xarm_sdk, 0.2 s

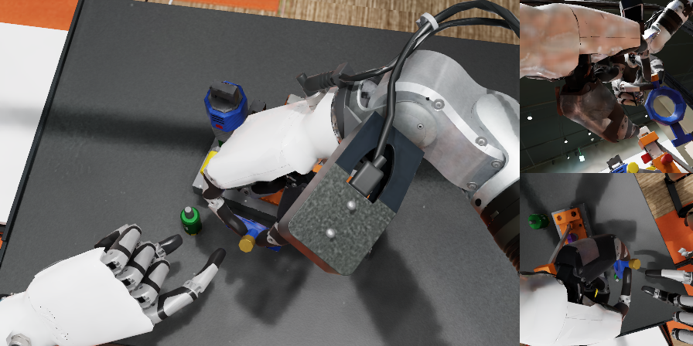R 265 0 234, -43 2 -90, 32 94 -13, 10, tips 10 91 180, 0 116 179, -11 82 116, -28 85 117, -46 87 119. L 253 51 209, 74 -63 -24, 31 64 -71, 65, tips 6 -62 187, -4 -145 182, -16 -84 118, -33 -83 117, -51 -87 118. Camera 93 -33 765, 40 6 -91, 14 -99 0
right.set_servo_cartesian([264.6, -0.1, 234.1, -171.9, -24.0, 157.8])
right.set_gripper_position(87)
right.move_thumb(10.4, 90.9, 180.2)
right.move_index(-0.1, 116.3, 179.3)
right.move_middle(-10.7, 82.2, 116.2)
right.move_ring(-28.1, 84.6, 116.9)
right.move_little(-46.0, 86.9, 118.8)
left.set_servo_cartesian([253.5, 51.1, 208.8, -108.9, 41.7, -143.0])
left.set_gripper_position(565)
left.move_thumb(5.9, -61.7, 187.4)
left.move_index(-3.6, -144.9, 182.4)
left.move_middle(-15.7, -83.5, 118.1)
left.move_ring(-33.0, -83.1, 116.6)
left.move_little(-50.8, -86.7, 117.7)

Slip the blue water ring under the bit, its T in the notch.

right.set_servo_cartesian([264.6, -0.1, 234.1, -172.0, -24.1, 157.7])
right.set_gripper_position(0)
right.move_thumb(10.4, 90.7, 180.2)
right.move_index(-0.1, 116.4, 179.3)
left.set_servo_cartesian([249.7, 32.8, 210.3, -107.8, 49.3, -145.3])
left.set_gripper_position(627)
left.move_thumb(5.9, -62.5, 187.3)
left.move_index(-3.6, -144.2, 182.5)
left.move_middle(-15.6, -83.6, 117.9)
